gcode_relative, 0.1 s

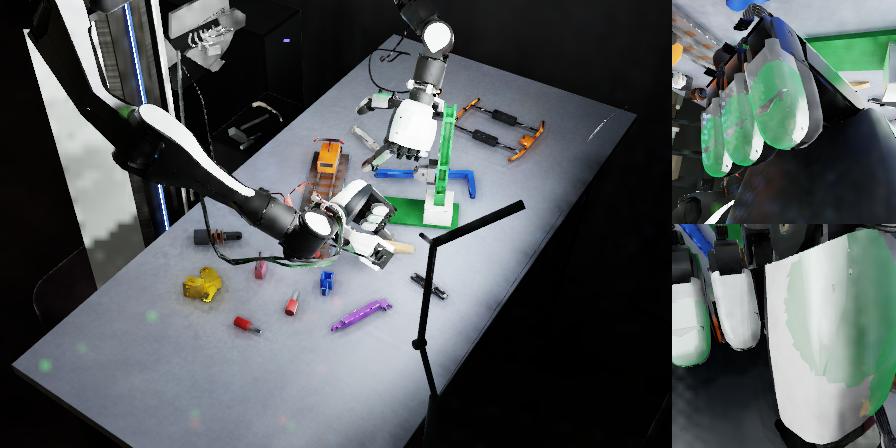R 515 14 11, 36 22 -91, 48 -88 -2, 16, tips 35 92 71, 35 51 76, 22 75 8, 38 73 -4, 53 71 -16. L 357 192 71, -84 -35 -41, 53 -66 -53, 95, tips 20 -133 80, 21 -12 85, 19 -74 16, 36 -73 4, 52 -73 -7. Camera 999 -866 1044, -40 59 -70, 83 56 0

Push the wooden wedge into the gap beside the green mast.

T1 G91 G1 X0.9 Y-0.8 Z10.8 A-0.2 B-0.1 C-0.1 S3.1
